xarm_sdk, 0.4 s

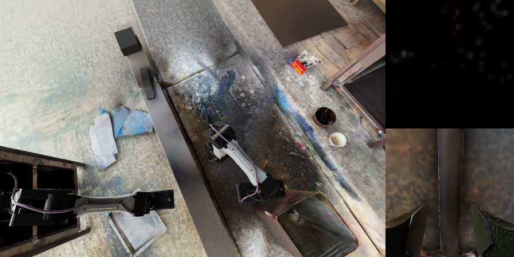R 292 -97 72, 60 -1 -80, 7 -99 7, 60. L 39 870 453, -13 91 -39, 99 13 -1, 27. Camera 40 44 1271, 31 -1 -95, -9 -100 -1
right.set_servo_cartesian([292.2, -96.8, 72.2, 175.1, -36.5, 7.1])
right.set_gripper_position(586)
left.set_servo_cartesian([39.2, 869.6, 452.9, -177.8, -67.2, 95.5])
left.set_gripper_position(266)

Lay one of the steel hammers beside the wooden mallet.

right.set_servo_cartesian([291.2, -100.5, 68.5, 174.4, -35.8, 7.1])
right.set_gripper_position(591)
left.set_servo_cartesian([29.5, 871.5, 443.2, -177.5, -64.7, 97.9])
left.set_gripper_position(0)
